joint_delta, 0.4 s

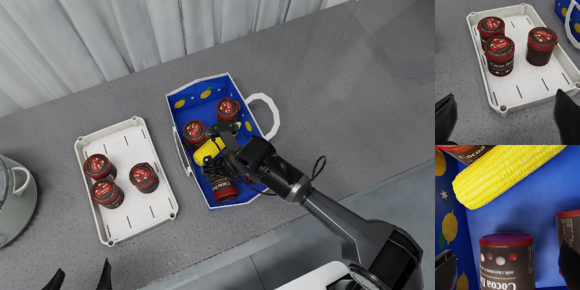R joints 22 102 -94 -3 66 41, 392 -119 97, 33 10 -94, -15 -98 -16, 80. L joints -12 50 -51 -9 37 9, 271 222 199, 81 -21 -54, -29 -96 -6, 75. Camera 162 -7 793, 39 -15 -91, -39 -92 -1

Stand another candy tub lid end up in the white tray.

R509564523499467506499 L317598415608573710500
